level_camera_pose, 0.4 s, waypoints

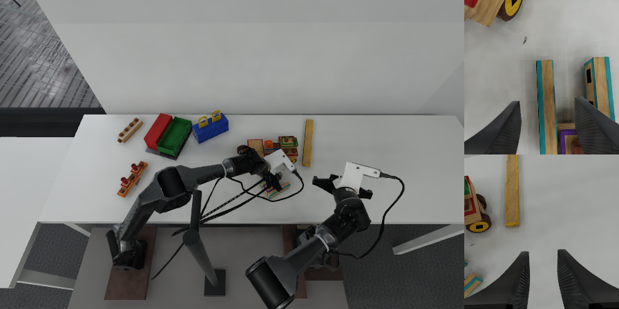R 335 692 355, 22 63 74, 96 -1 -28, 23. L 155 833 441, 41 88 24, 50 0 -87, 42. Camera 889, 0 84 54, 100 0 0
R584673339522563574596499472023 L539708360541588524550500413042

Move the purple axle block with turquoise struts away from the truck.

R584673339523563574596498471022 L543716363541588524551500414041
